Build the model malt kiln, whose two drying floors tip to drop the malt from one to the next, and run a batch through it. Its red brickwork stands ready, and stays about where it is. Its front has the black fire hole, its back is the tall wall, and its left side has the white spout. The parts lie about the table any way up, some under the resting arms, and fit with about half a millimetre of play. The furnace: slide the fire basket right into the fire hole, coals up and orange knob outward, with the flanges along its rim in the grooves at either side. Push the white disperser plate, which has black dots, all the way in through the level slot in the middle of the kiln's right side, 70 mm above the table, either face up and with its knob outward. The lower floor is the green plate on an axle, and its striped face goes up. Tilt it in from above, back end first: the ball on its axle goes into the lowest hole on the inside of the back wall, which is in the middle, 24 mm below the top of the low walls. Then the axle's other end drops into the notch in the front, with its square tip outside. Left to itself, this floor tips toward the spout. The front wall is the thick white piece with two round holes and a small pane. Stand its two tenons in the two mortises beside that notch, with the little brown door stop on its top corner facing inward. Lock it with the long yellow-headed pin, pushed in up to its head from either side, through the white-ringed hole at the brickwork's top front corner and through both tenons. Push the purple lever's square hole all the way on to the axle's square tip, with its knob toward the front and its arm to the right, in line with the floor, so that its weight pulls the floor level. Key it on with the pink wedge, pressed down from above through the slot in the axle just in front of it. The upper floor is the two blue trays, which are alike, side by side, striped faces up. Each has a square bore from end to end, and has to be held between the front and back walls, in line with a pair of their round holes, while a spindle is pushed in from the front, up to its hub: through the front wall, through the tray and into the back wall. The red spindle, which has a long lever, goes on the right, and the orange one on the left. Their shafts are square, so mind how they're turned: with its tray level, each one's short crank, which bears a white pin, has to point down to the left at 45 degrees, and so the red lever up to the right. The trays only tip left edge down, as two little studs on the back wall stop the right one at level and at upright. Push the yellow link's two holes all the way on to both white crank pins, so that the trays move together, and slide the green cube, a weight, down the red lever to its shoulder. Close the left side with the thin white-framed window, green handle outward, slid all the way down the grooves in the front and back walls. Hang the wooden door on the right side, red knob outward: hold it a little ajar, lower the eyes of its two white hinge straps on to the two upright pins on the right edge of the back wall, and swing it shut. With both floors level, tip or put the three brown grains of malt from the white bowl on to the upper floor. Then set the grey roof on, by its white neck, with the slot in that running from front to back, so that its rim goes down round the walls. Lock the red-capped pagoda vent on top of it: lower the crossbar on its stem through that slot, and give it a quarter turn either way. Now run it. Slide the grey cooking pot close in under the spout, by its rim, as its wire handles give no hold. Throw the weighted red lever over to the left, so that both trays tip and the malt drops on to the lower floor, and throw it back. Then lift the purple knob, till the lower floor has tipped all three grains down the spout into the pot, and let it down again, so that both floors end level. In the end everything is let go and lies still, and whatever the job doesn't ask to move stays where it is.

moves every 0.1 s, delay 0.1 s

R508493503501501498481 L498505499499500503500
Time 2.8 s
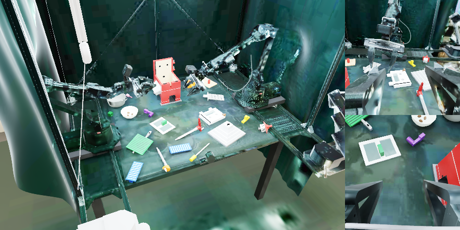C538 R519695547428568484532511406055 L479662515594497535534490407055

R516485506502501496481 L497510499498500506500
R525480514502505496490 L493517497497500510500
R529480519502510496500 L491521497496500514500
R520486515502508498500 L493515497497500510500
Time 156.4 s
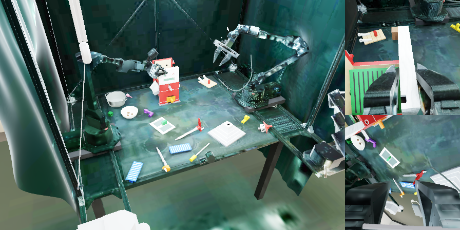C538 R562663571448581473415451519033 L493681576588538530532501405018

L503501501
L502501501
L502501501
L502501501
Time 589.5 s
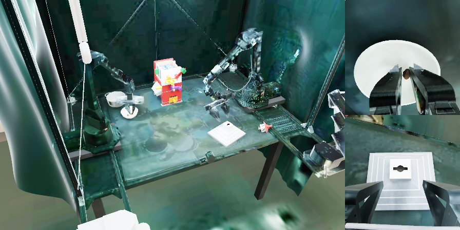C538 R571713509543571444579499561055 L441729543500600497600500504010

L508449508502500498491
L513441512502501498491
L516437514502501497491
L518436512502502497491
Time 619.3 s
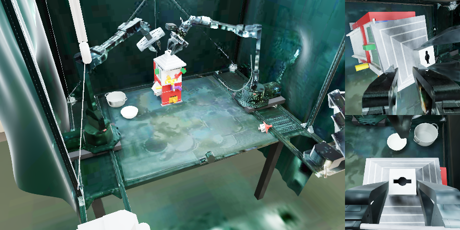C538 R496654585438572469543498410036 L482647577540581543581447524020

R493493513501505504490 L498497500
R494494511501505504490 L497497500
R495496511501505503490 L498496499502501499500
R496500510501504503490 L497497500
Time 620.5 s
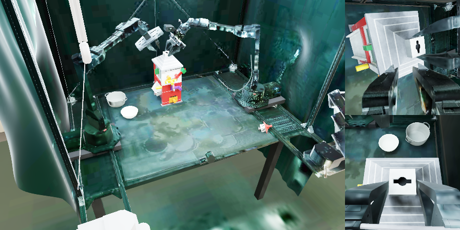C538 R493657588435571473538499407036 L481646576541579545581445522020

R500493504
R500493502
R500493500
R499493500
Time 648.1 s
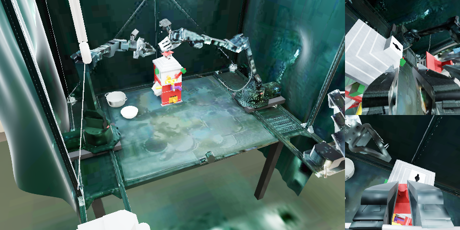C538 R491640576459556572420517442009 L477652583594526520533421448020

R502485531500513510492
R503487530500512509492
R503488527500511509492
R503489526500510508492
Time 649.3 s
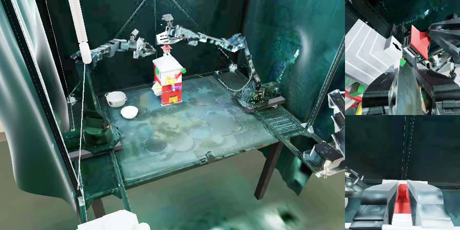C538 R491641590468552579408503461009 L477652583594526520533421448020

R506494509501503503492
R506491509501502503492
R506490508501502503492
R505490508501502503492
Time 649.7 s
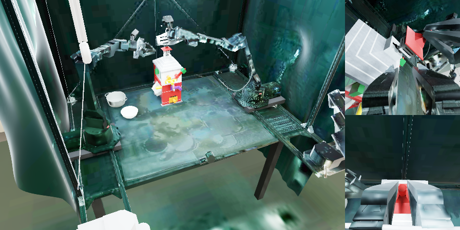C538 R491641591469552579407502462009 L477652583594526520533421448020

R505490508502502502492
R505490508502502502492
R504492506
R503495504
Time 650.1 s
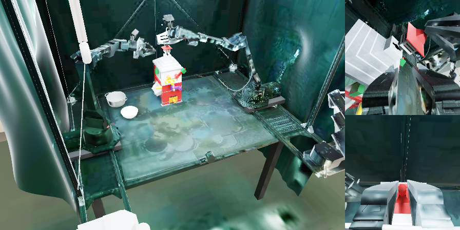C538 R492639592469551580407501463009 L477652583594526520533421448020

R501498501
hold
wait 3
R500502500500499501492
R500505499501499503492
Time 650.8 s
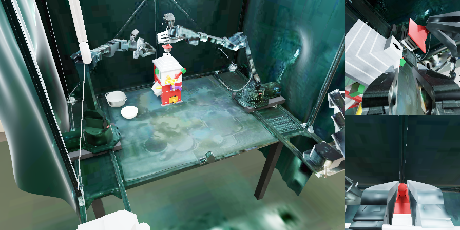C538 R492639593469550581407500464009 L477652583594526520533421448020

R500505500
R499505499
R499504498
R499502498
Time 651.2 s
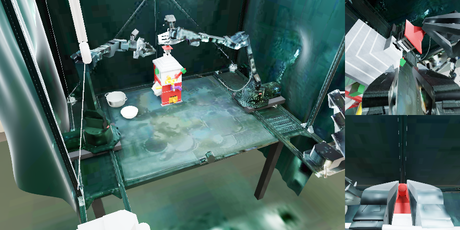C538 R493641593468549581407499464009 L477652583594526520533421448020

hold
hold
hold
R499500498
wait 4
R500501498500499500492
hold
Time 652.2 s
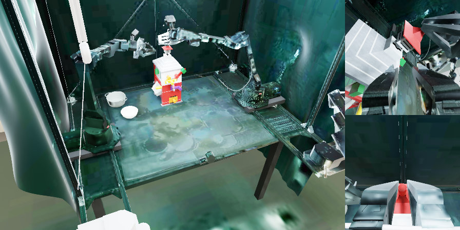C538 R492641593467549581407498463009 L477652583594526520533421448020

hold
R500501498
R500503499
R500503499
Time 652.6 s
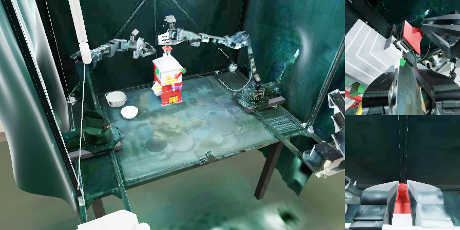C538 R493642593467549581407498463009 L477652583594526520533421448020

R500503499
R500503499
R500504500
R500504500
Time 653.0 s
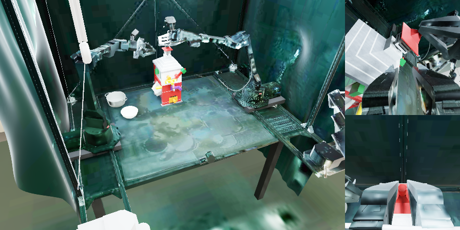C538 R493643593467549581407498463009 L477652583594526520533421448020

R500504499
R500504500
R500505500
R500505500
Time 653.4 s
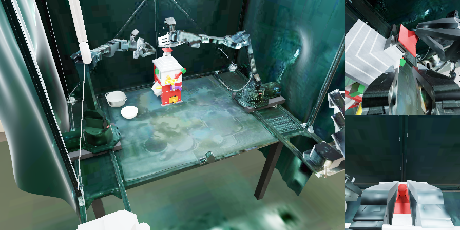C538 R493644593467549581407498463009 L477652583594526520533421448020

R500504500
R500504500
R500503500
R500503499
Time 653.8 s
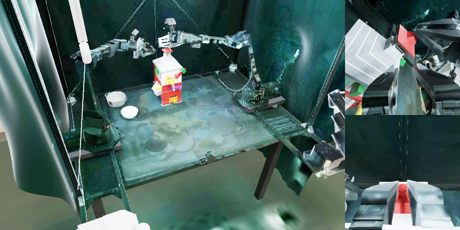C538 R493644593466548581407498463009 L477652583594526520533421448020

R500503499
R500503500
R500503500
R500503500
R500500500
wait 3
R498501500500492500492
R497500500499484499492
R497501500500478499492
R497501499500477500492
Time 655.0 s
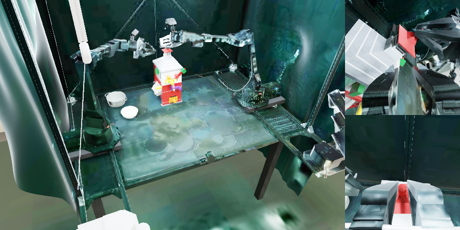C538 R492644593455549575414499449009 L477652583594526520533421448020

R498500499500477500492
R498501499500477500492
R498501499499477500492
R498501498499477501492
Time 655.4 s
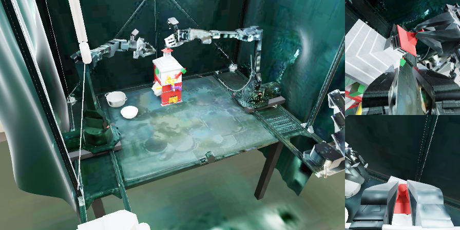C538 R491644592436549559432499427009 L477652583594526520533421448020

R498501498499477501492
R498501498499477501492
R498500498499477501492
R499501498498478501492
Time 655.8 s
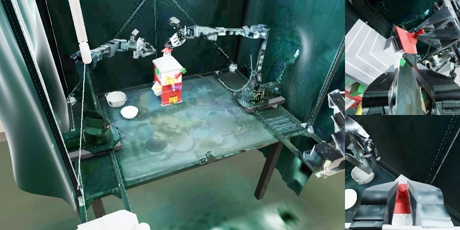C538 R491644591422549538457501410009 L477652583594526520533421448020

R499501499498479501492
R499501499497479501492
R499501499496479501492
R499501499496479501492
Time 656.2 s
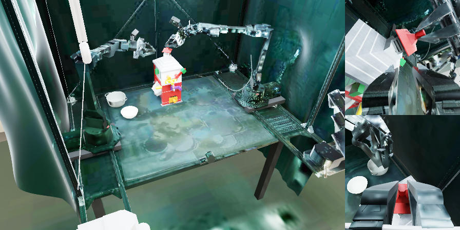C538 R491644590414549515485502401009 L477652583594526520533421448020

R499501499496479501492
R499501499495480501492
R499501500495480500492
R498501499495479499492
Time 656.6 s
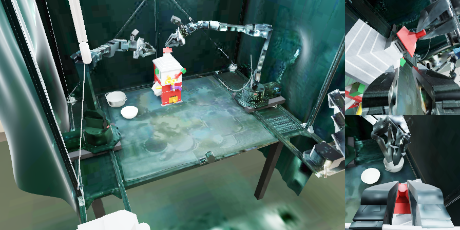C538 R492644589413549491512503401009 L477652583594526520533421448020

R498501499496479499492
R497502499496479499492
R497501500496487499492
R497501500496494500492
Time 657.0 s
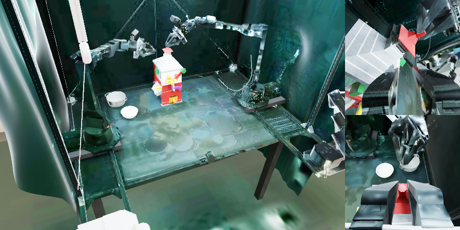C538 R492644588419550469536501407009 L477652583594526520533421448020

R497501501
R497501501
R497502501
R497501500
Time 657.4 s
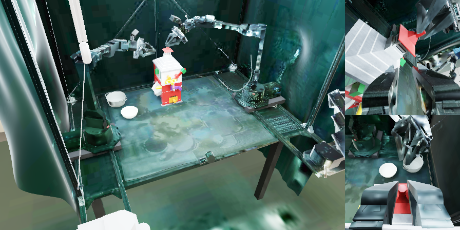C538 R492644588419549468537500407009 L477652583594526520533421448020

R497501500
R498500501
R498500501
hold
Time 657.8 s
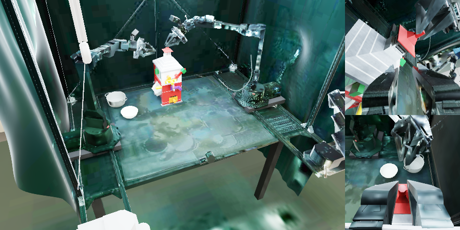C538 R492644588419549467537499407009 L477652583594526520533421448020

hold
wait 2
R500500501500501500534 L500500500500500500535
R500500501500501500534 L499500501500500500535
R501500500500500500525 L500501500500501500522
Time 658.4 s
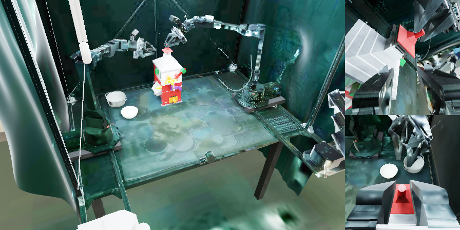C538 R491644588419549467537499407036 L477652583594526520533421448050

R501500500500500500506 L500500500500500500505
R507496502 L496505501502500503500
R513492504 L493509502504501505500
R521488506502500500500 L488514502507501508500
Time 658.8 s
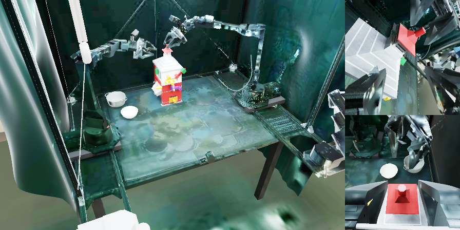C538 R492644588420549466538498407041 L476654583594528520534423446054

R528485510504500499500 L484518501509501510500
R525492505511501498500 L481522501510502511500
R520500498517502496500 L479522500510503512500
R515504491520501495500 L478521498511503513500
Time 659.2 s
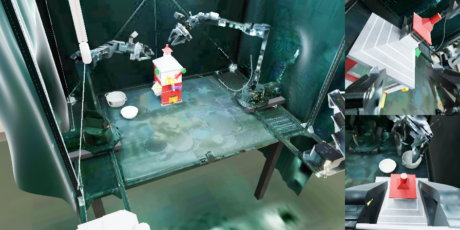C538 R500641591420554473536508407041 L470661584590537521542434437054

R512503486521500495500 L477521497511503513500
R512499487522500496500 L476521497511504513500
R513497488522500496500 L476520497510505513500
R513497489522501496500 L475521496510505514500
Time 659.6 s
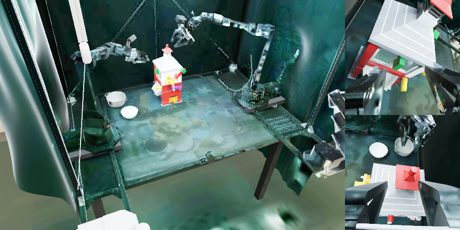C538 R503642586424564488538529412041 L462669583585549522547450427054

R513495489522501496500 L475521495510505514500
R512496490522500495500 L475521494509506514500
R512497491523500495500 L474520494509506513500
R511496491523501496500 L474520493508507513500
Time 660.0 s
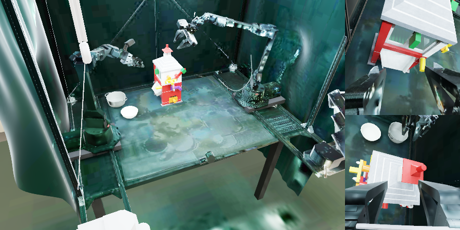C538 R507643582429570506540548422041 L454677582577560521548467418054

R511494490522501497500 L474520493508507513500
R511494490522501497500 L474519492508507513500
R512496491522501497500 L473519491507508513500
R512497492523500497500 L472519491507508514500
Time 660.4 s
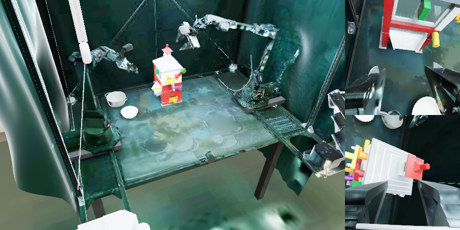C538 R510641578432569525542564436041 L445684579569569520543483411054

R512498493523501496500 L472519490506508514500
R512499492523501496500 L473518489506509513500
R512499492523501496500 L472519489505510513500
R511501491523501495500 L472518488504510513500
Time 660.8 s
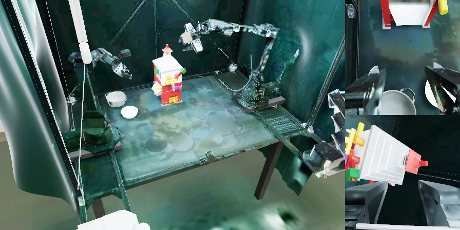C538 R514640575434563542544577454041 L435691576560578518533497406054

R510503491523502494500 L472518487504510513500
R509504491523502495500 L472517486504510512500
R509506491523502495500 L472517486503511512500
R509514491523501495500 L472517485502511512500
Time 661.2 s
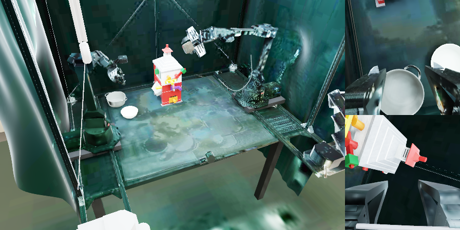C538 R518641571439554558549583475041 L426696572550586515519506402054

R509521491523501495500 L472516484502511512500
R509530491523501496500 L473515484502511511500
R509535490522501496500 L473515484501511511500
R506527493517500497500 L481510488500508508500
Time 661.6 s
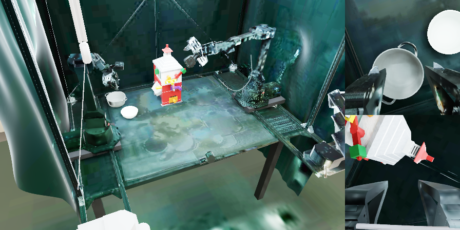C538 R521651568442541571554584494041 L417702568539591511502511401054

R505528494516500497500 L483510488500507507500
R506532495517501498500 L482511487500508507500
R506532494516501498500 L483511488500507507500
R506530494516499498500 L486511490499506506500
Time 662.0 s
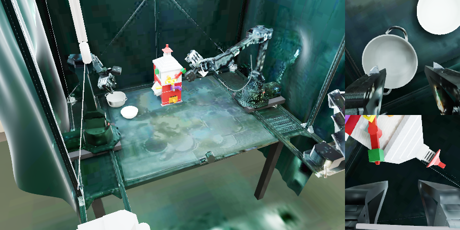C538 R523662565445531577556582507041 L411705564533594508491511401054

R505527496515499498500 L489511491499505505500
R504525496513499498500 L490511491499505504500
R504520497511499499500 L491511492499504503500
R503514498509499499500 L494509494499502502500
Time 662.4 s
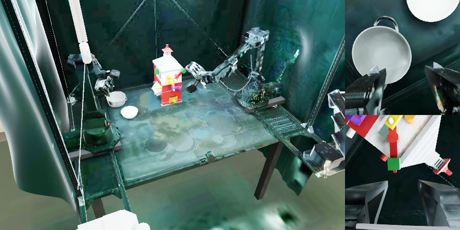C538 R524671564445522581559579518041 L408707562529596506484512402054

R500508502507499500500 L497511495
R498505506505499500500 L499512496
R497504508504500500500 L499512496
R496504509504500500500 L500512496498500501500
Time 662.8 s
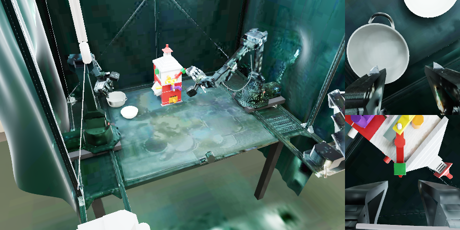C538 R524674564444520581559578522041 L408710562528596507483512402054

R496504512504500500500 L501512496
R497504512504500501500 L501512496
R497503511503500501500 L502511496
R498502508503500500500 L503508496
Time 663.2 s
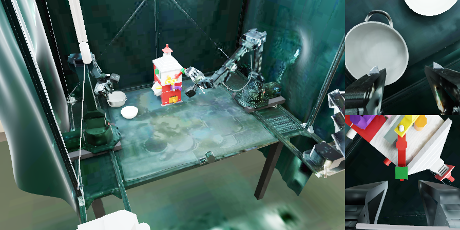C538 R522675566444519581559578523041 L407712562527596506483511402054

R499500506 L503505497
R500500505 L503505496
R501499505503501500500 L503505496
R501499505503501500500 L503504497
R501499505503501500500 L502504497
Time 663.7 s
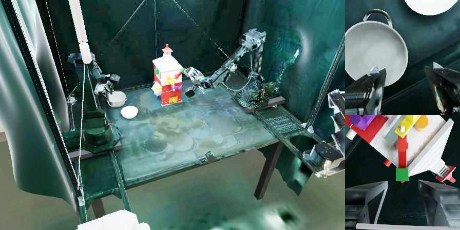C538 R522675567445518581559577523041 L407713561527596506483511402054

R500499504 L502503497
R500500502 L501502498
hold
hold
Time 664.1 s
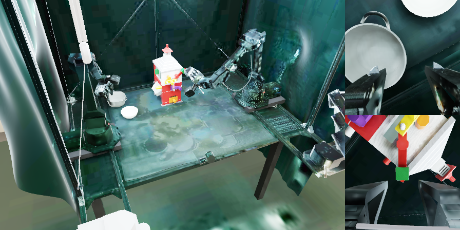C538 R522675568445517582559577524041 L408714561527596505483510402054

hold
hold
L501502501500500500470
L502506500500500500470
L502505501500500500482
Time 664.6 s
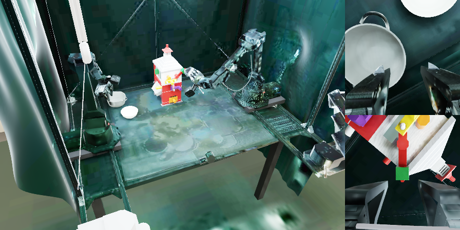C538 R522675568445517582559577524041 L408715561527596505483510402028

L503505501
L503506501501499500500
L503505500
L503506500500498500500
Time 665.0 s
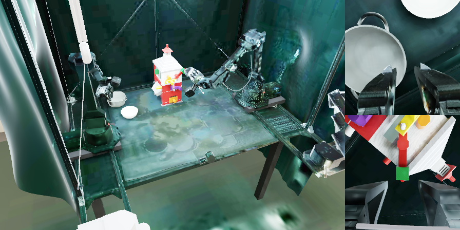C538 R522675568445517582559577524041 L409717561527596505483510402025

L503506501
L503505501
L503505501501498499500
L503506500
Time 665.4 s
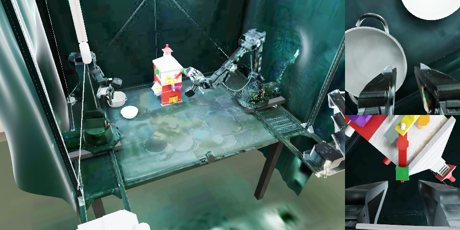C538 R522675568445517582559577524041 L410719561527596505484510402025

L502505501
L503506501500498500500
L503507501
L503505500
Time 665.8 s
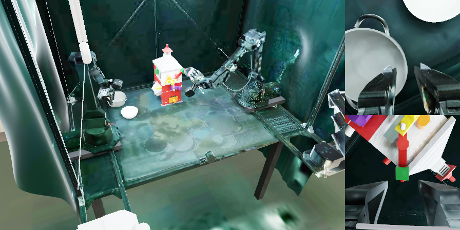C538 R522675568445517582559577524041 L411721561527596506486510402025

L502505501
L502506501
L503508501
L503508501
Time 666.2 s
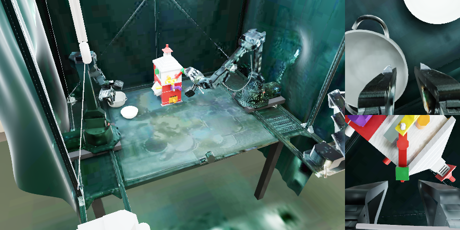C538 R522675568445517582559577524041 L411723561527596506486510401025

L503508501
L503508501
L502504501
L501502500
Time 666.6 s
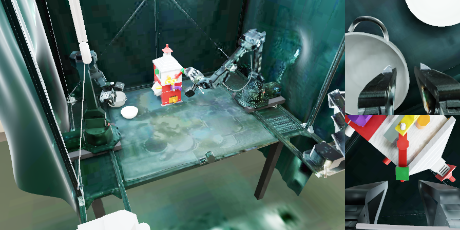C538 R522675568445517582559577524041 L412726561527596506487510401025

hold
hold
hold
L500500500501500500475
L500500500501500500475
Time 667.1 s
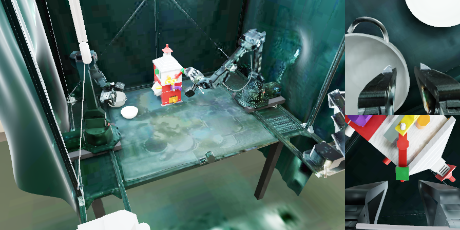C538 R522675568445517582559577524041 L412726561527596506487510401012

L500499500500500500488
hold
hold
hold
L500499502
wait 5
L503499501500502500497
L506498502500504501497
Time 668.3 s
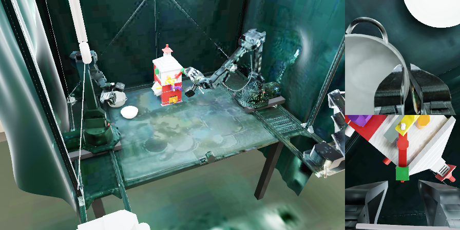C538 R522675568445517582559577524041 L413726561527596506486510402003

L511499502500507501497
L515499502499509501497
L519500502499512501497
L522501502499514501497
